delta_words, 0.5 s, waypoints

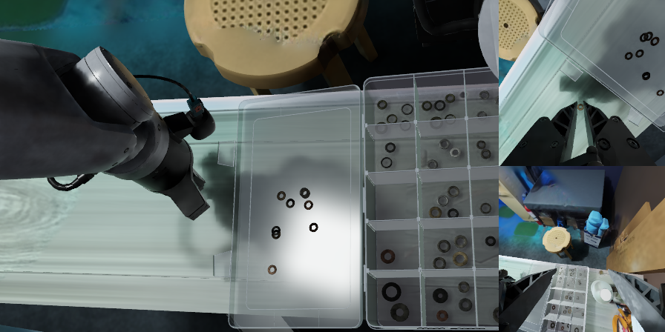R 31 569 300, -6 83 55, 100 4 6, 82. L -328 839 248, 2 100 0, 58 -1 -81, 9. Camera 866, -28 91 29, 96 29 0

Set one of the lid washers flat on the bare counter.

L left 6 down 8 away 1 tipaway 0 close 4
